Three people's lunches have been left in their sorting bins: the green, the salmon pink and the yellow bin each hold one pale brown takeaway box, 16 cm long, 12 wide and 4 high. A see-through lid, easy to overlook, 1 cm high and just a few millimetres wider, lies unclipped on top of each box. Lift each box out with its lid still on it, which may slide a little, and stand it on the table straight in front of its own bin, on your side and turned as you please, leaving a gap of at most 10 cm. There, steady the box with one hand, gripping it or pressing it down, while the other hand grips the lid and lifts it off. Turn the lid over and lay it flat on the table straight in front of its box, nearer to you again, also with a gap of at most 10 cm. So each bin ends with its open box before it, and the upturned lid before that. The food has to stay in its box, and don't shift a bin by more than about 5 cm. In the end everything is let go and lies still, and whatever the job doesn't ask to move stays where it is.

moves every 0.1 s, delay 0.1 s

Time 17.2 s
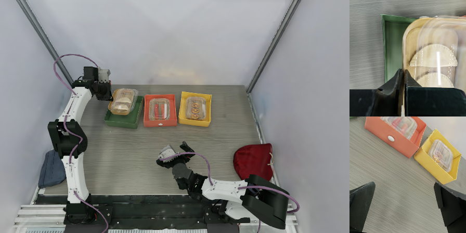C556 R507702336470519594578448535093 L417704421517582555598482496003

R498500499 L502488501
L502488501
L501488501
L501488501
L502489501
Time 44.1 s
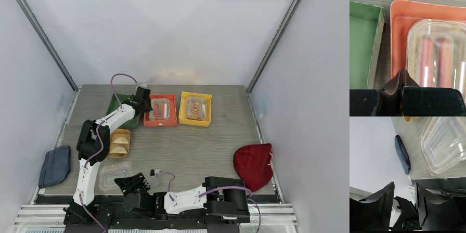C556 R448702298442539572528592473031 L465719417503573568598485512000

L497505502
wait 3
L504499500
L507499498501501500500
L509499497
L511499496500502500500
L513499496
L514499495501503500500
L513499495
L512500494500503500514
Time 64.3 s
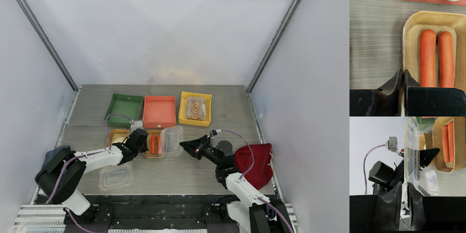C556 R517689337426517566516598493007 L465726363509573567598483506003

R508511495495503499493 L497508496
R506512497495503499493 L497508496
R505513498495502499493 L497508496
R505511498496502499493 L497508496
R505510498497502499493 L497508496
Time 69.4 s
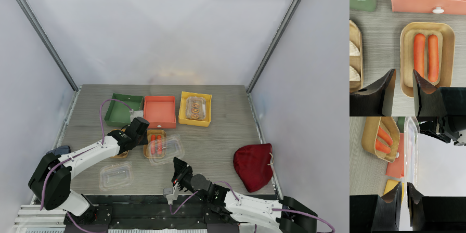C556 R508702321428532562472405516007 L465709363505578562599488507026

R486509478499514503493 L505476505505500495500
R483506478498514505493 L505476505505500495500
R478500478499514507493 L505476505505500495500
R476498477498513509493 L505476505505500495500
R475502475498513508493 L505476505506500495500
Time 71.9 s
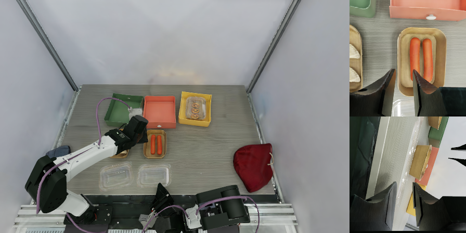C556 R492726299442540571470409527027 L465704364507575565599485506026

R497503497 L502495502
R496502497 L502496501
R496501497 L502496501
R496500497 L502496501
R496500497 L502496501
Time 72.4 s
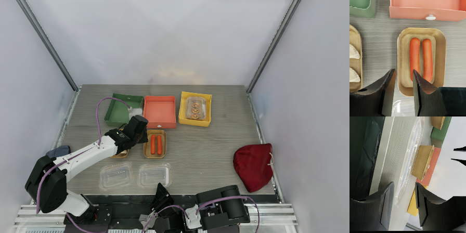C556 R492727299443542571469409528032 L466704364507575565599485506026

R496500497 L502496501
R496500497 L502496501
R496500497 L502496501
R496500497 L502496501
R496500497 L502496501
R496500497 L501496502
R496500498 L501496502
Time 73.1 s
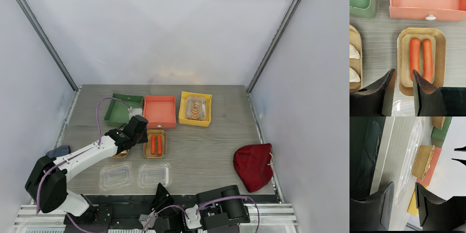C556 R492727299443542571469409528032 L466704364507575565599485506026

R498500499 L502496501
L502496501
L502496501
L502496501
L502496501
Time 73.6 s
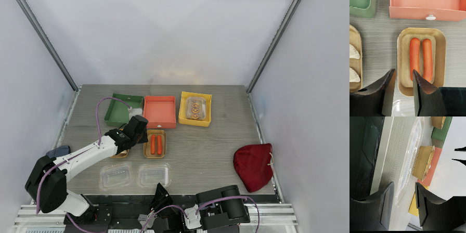C556 R491727298443542571470409530032 L466704364507575565599485506026

L502496501
L502496502
L502496501
L502496501
L502497501
L501497501
L501497501
L501497501
L502497501
R503499495 L502497501
R508498490 L502497501
R510489487 L501497501
R511478488 L501497501
R511458496502503501500 L501497501
R509445501502504501500 L502498501
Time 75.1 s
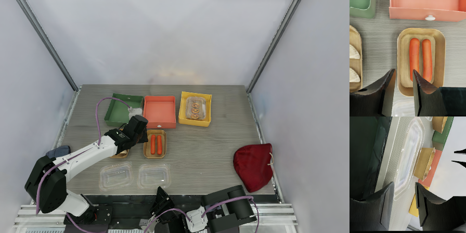C556 R492725294441544568469410530032 L466704364508575566599485506026

R511445509502506501500 L502498501
R514451515501508500500 L502498501
R522469526500511500500 L501499501
R526482535498515502500
R529491544496518507500
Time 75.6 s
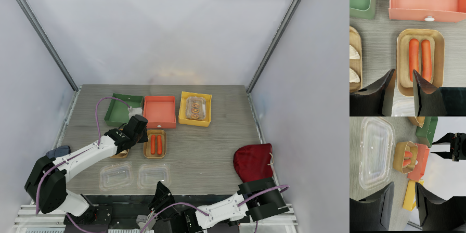C556 R493705296441540570479409535032 L466703364508575566599484506026

R527495545494519511500
R520500532495513509500
R519503530494512510494
R518504531493512513494
R514503526493510512495
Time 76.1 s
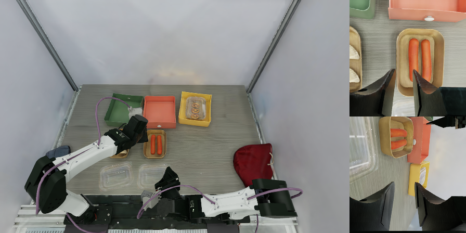C556 R500702309453539579495409542031 L466703364508575566599484506026

R516501531493512514500
R514501531492512516500
R511502525494509513500
R514500530493511515495
R512499531493511517495
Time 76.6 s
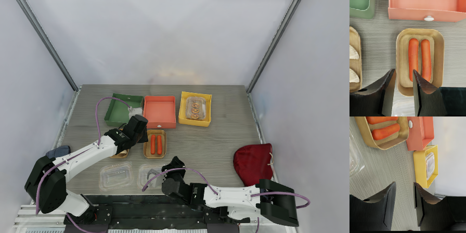C556 R507703322463540584517414548025 L466703364508575566599484506026

R510499525494509515500
R511496530494512516500
R508494531494511518500
R504492527495509516500
R508494532494511517495
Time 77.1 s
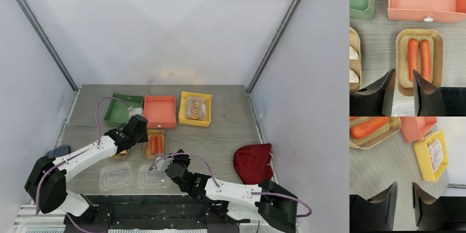C556 R513703333471542586538422550022 L466703364508575566598484506026

R507498533493511517495
R504499527494509514500
R509499532494511514500
R509500531493511515500
R507501526494509513500
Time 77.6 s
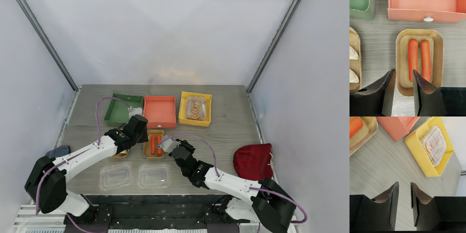C556 R517701344478543588559434547017 L466703364508575566598484506026

R511501531493512514495
R510502532492512515500
R507501527493509512500
R512501531493511513500
R512503531492512514500
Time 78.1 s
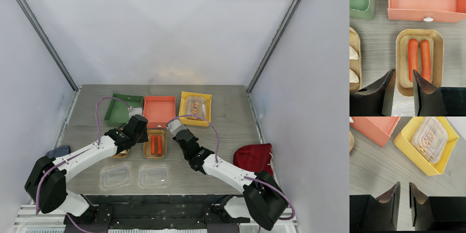C556 R522700356487547588576448539013 L466703364508575566598484506026

R508503526493509512500
R512503531493512514500
R513504530492512515500
R509502526493510513500
R513502531492512514495
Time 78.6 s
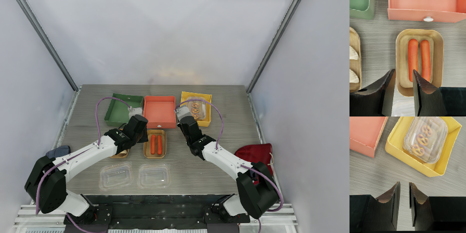C556 R526699368493552585588463529013 L466703364508575566598484506026

R513504530491513514495
R510504526493510512500
R514505529492512513500
R515506529491513514500
R511504525493510512500
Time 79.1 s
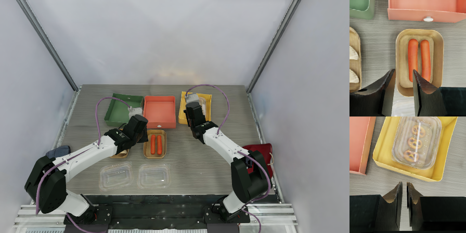C556 R530698379498557582596479517006 L466703364508575566598484506026

R513504526493511513500
R512507521492510512500
R511505525492511512500
R509506518494508509500
R508508512494507507494
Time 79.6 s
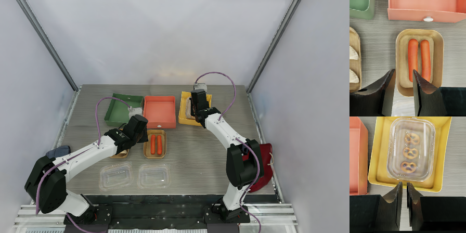C556 R534697391502562578600495502006 L466703364508575566598484506026

R507508509494505506494
R506504513495505506500
R508504513496505506500
R508505510496505505500
R507506508496504505500
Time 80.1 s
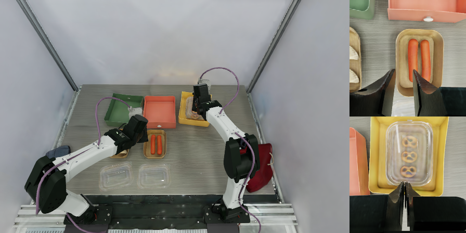C556 R536697396503566575600502495000 L466703364508575566598484506026

R506506509496504504500
R506505509497503504500
R506505508497503503500
R505505504498502502500
R504505503
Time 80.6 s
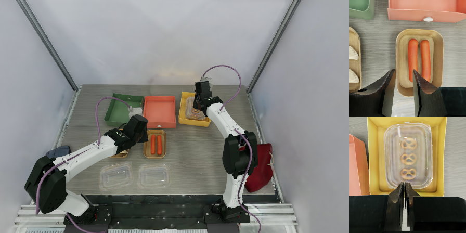C556 R537697399503568573599506490000 L466703364508575566598484506026

R503505502
R503504502
R503504502
R503505503
R503504503
R503504503
R503504503
R503504503
R503504503
R503504503
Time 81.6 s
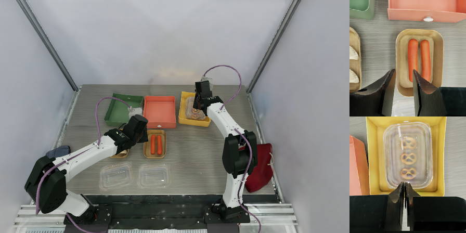C556 R537697399503569572599507489000 L466703364508575566598484506026

R502502502
hold
R500498501
R500498501
R500498501
R500498501
R500498501
R500498501
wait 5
R512506506500498501500
R524513512499497503500
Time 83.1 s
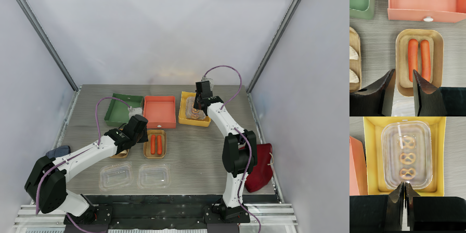C556 R538698399503570572599507489000 L466703364508575566598484506026

R523513511499498503500
R527520512498497503500
R523524512497495503500
R514519509498494503500
R516521510497495503500
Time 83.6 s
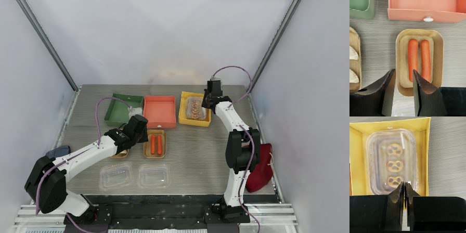C556 R549702403500570571599511489000 L466703364508575566598484506026

R519520512498495503500
R515521515499495503500
R513525514499496503500
R504520509499496502500
R498518508499496501500
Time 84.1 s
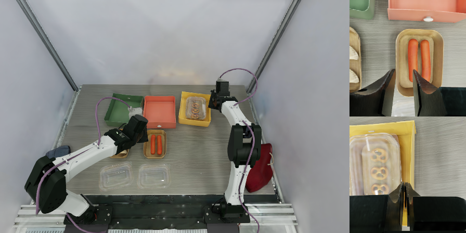C556 R558710408497572569599514490000 L466703364508575566598484506026

R495514509500497501500
R496513510
R496512507
R497512505
R497511505
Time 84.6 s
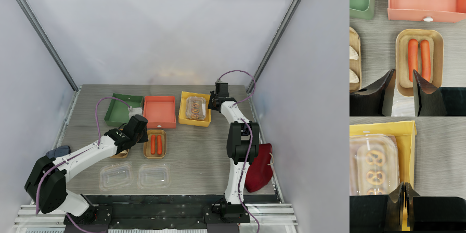C556 R558715410495573568599514492000 L466703364508575566598484506026

R497511505
R498513505
R498514504498499500500
R498513504
R498511502
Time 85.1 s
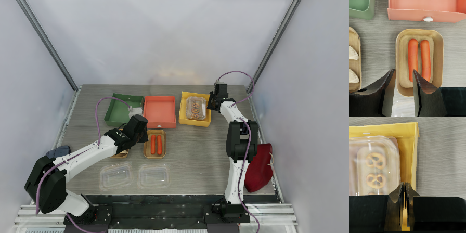C556 R557717412493572569599516493000 L466703364508575566598484506026

R499509499
R499508498
R499507498
R499507498
R499507498
R499507498
R499507498
R499507498
R499506498
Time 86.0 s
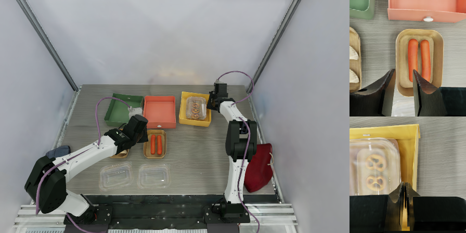C556 R557718413493572569599516493000 L466703364508575566598484506026

R500505498
R500503498
R500502498
R500501498
R500501498
R500501498
R500501498
R500501498
R500501498
R500501498
hold
R500501498
R500501498
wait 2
R499501499
R496501499500499499500
R494500500
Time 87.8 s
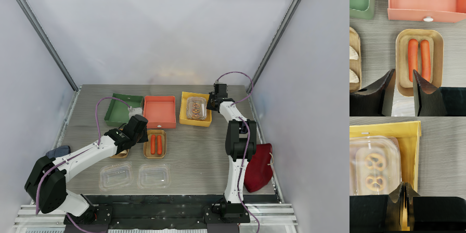C556 R557719412493573568599516494000 L466703364508575566598484506026

R494500501
R494499501501499500514
R494499501501499500508
R494499501501499500507
R496499501
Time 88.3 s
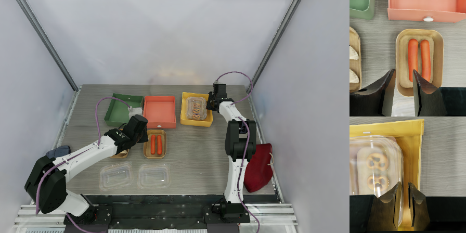C556 R557720412493573568599515494008 L466703364508575566598484506026

R496499501
R495499501
R495499501
R495499501501499501506
R496499501501499501506
R496499501
R497499501
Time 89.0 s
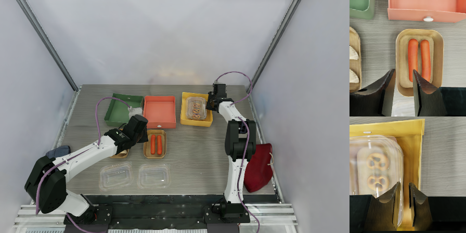C556 R557720412493573568599514494012 L466703364508575566598484506026

R497499501
R497499501
R497499501501499501506
R497499501501500501506
R497499501501500501505
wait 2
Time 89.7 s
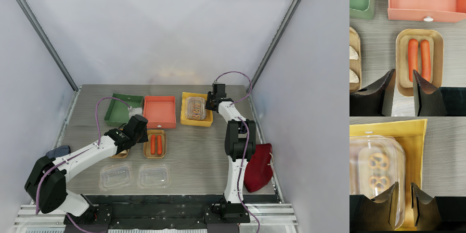C556 R556720412493573568599514495018 L466703364508575566598484506026

hold
hold
hold
hold
hold
hold
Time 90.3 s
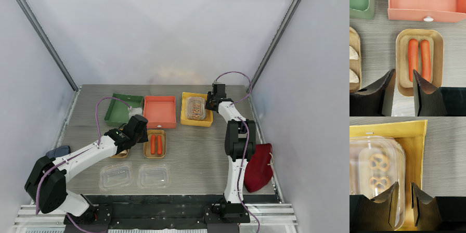C556 R556720413493573568599514495018 L466703364508575566598484506026

R500503499499500500500
R500506499
R500508498498500500500
R500511498497500500494
R500514497496500500494
R500516497496500500495
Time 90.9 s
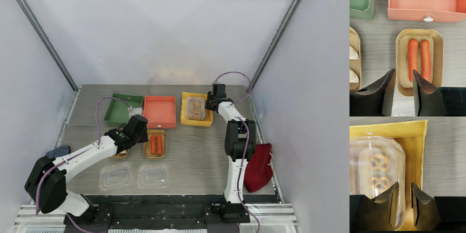C556 R556720413493573568599515495015 L466703364508575566598484506026

R500515497496500500500
R500512498497500500500
R501510498
R501510498
R501510498
R501510498
R501510498
R501509498
